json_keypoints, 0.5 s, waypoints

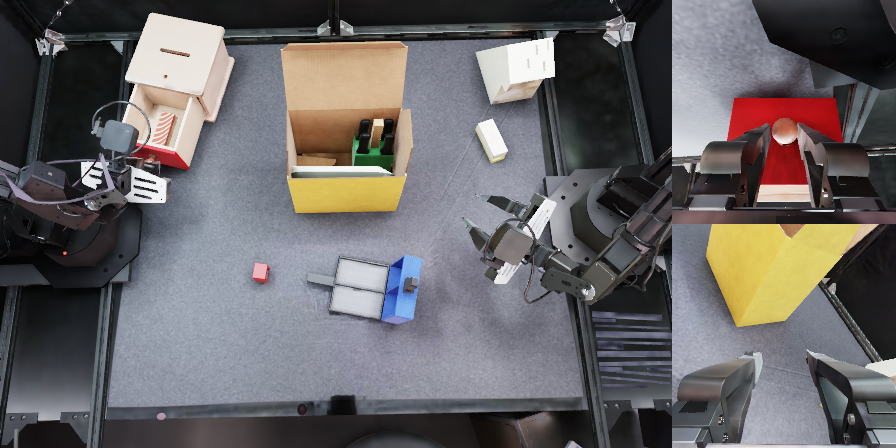R -3 -219 129, 67 61 -43, 73 -45 51, 40. L 128 359 49, 66 -17 -73, 25 97 1, 24. Camera -285 9 1010, 29 0 -96, -2 -100 -1
{"right": {"points": [-83.1, -291.9, 180.5, -24.4, -205.8, 113.9, 19.4, -232.7, 144.5]}, "left": {"points": [48.1, 379.4, 136.5, 133.4, 380.5, 49.3, 122.3, 337.9, 49.0]}}

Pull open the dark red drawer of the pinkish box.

{"right": {"points": [-43.4, -273.2, 204.3, 15.2, -218.9, 109.0, 60.3, -255.1, 138.2]}, "left": {"points": [48.0, 378.1, 135.9, 134.1, 387.4, 47.6, 119.0, 328.9, 47.3]}}
